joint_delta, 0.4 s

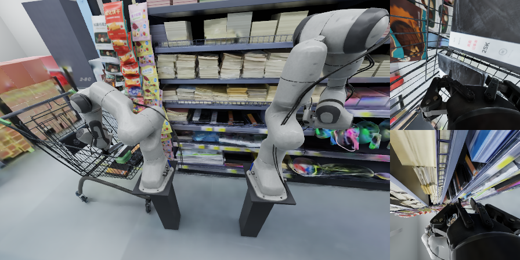R joints -97 0 36 -156 64 100 111, 322 -434 165, 62 70 -35, -23 -26 -94, 35. L joints 69 60 -4 -96 -58 154 24, 312 871 -152, 45 -4 -89, -89 -8 -44, 88. Camera -526 -7 689, 80 11 -58, 10 -99 -6

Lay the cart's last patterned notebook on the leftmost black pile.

R500500500500500500500501 L500449498471514449494500
